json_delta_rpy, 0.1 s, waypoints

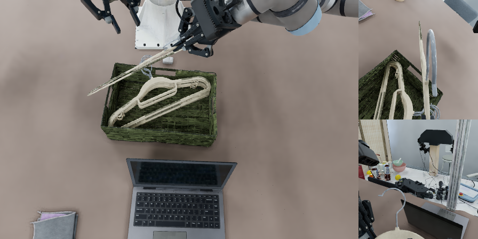R 426 -91 425, 77 43 -47, 48 -88 -1, 46. L 425 29 350, -7 -66 -74, -78 -43 46, 5. Camera 855 -11 824, -42 7 -91, 5 100 5

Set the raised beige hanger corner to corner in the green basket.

{"right": {"position": {"x": 7.2, "y": -122.5, "z": 1.8}, "rotation": {"roll": 0.3, "pitch": 0.4, "yaw": -0.6}, "grip": 0.83}, "left": {"position": {"x": -2.4, "y": 2.6, "z": -19.0}, "rotation": {"roll": 8.1, "pitch": -9.1, "yaw": -3.0}, "grip": 0.00}}
